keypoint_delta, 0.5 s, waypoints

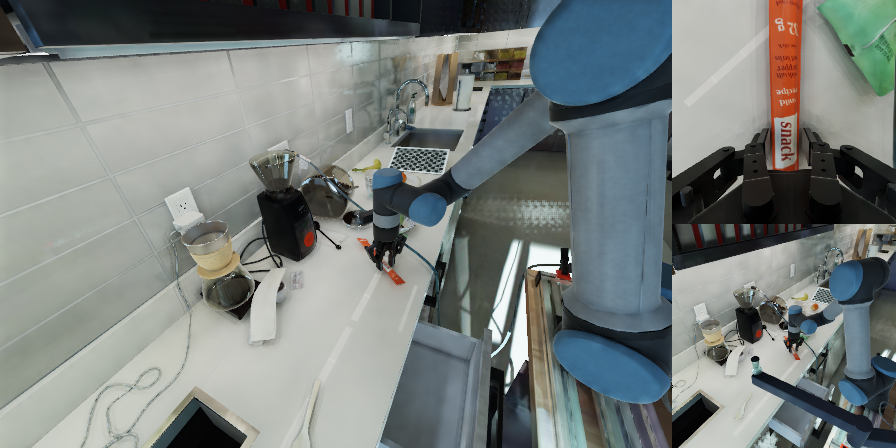R 107 570 639, 0 100 0, 91 0 41, 33. Camera 591, -5 54 84, 100 8 0

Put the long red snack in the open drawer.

R500497500531500513470500486
